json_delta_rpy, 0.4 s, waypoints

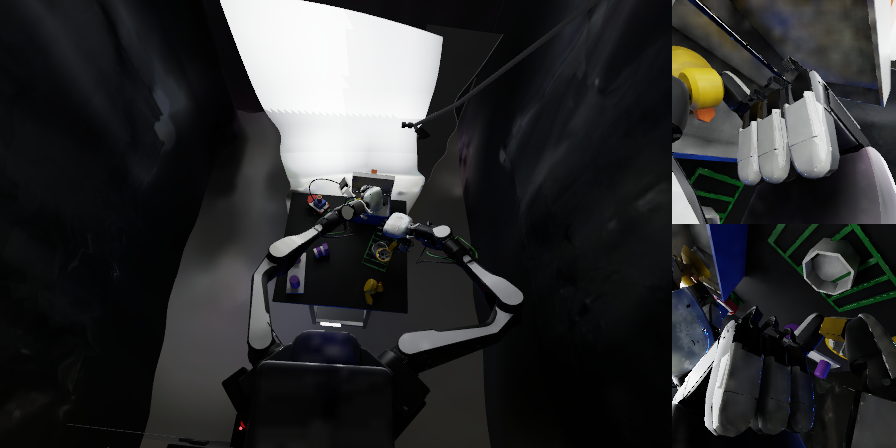R 431 -197 102, -35 35 -87, -71 -70 0, 16, tips 40 92 66, 43 51 71, 23 74 5, 38 72 -10, 49 71 -26. L 636 -74 79, 24 15 -96, 46 -89 -3, 20, tips 34 -95 73, 35 -48 75, 17 -76 7, 31 -76 -4, 42 -80 -24. Camera -171 -5 1272, 51 2 -86, 4 -100 0

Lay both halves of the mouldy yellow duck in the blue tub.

{"right": {"position": {"x": 0.1, "y": -0.2, "z": -0.1}, "rotation": {"roll": -0.1, "pitch": 0.0, "yaw": 0.0}, "grip": 0.00, "thumb": {"thumb_x": 0.0, "thumb_y": 0.1, "thumb_z": 0.0}, "index": {"index_x": 0.0, "index_y": -0.1, "index_z": 0.0}}, "left": {"position": {"x": -2.5, "y": -2.9, "z": -12.6}, "rotation": {"roll": -0.1, "pitch": 0.8, "yaw": 0.3}, "grip": 0.01}}
